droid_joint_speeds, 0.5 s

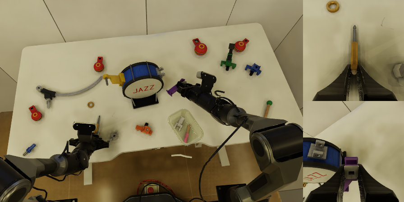R joints 11 103 -41 -35 -31 62, 416 -162 101, 75 45 -49, 9 -80 -60, 20. L joints -39 94 -18 -50 -26 23, 263 194 13, 61 -7 -79, -13 -99 -1, 10. Camera -7 -15 868, 43 -3 -90, -7 -100 -1

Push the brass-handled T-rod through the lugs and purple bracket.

[0.00, 0.00, 0.00, 0.00, 0.00, 0.00, 1.00, 0.01, 0.01, 0.00, 0.03, 0.00, -0.02, 1.00]
